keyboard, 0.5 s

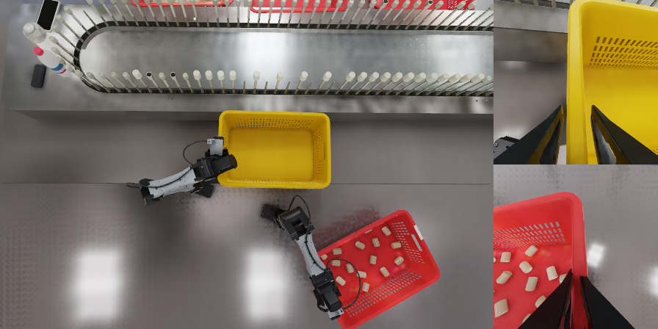R 399 1350 -427, 40 72 -57, -89 15 -43, 9. L -90 1318 238, 13 76 63, 99 -13 -4, 41. Camera 1532, 2 99 13, 100 -2 0

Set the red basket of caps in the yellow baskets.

R> d8 r27 w19 q4 x9
